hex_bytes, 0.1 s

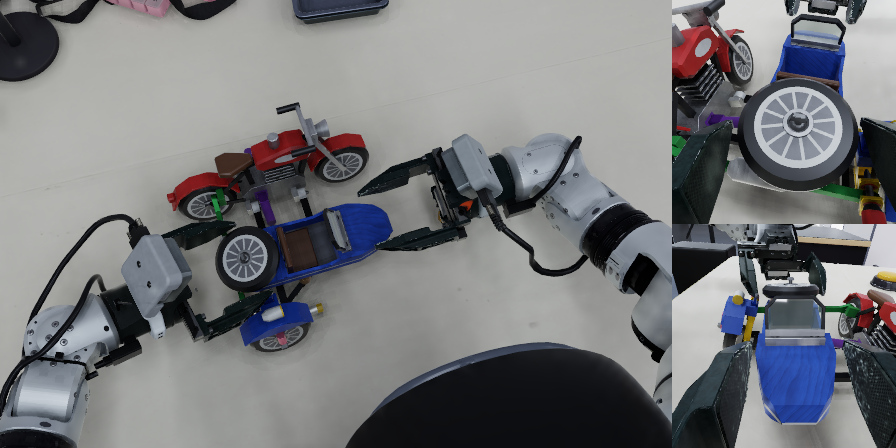R 40 590 223, -95 7 -29, -30 -7 95, 51. L -89 604 182, 83 26 48, 50 0 -86, 74. Camera 684, 0 94 34, 100 0 0

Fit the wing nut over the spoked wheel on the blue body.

7F27FD7847807568406DF7F98087477FC7F67F717B
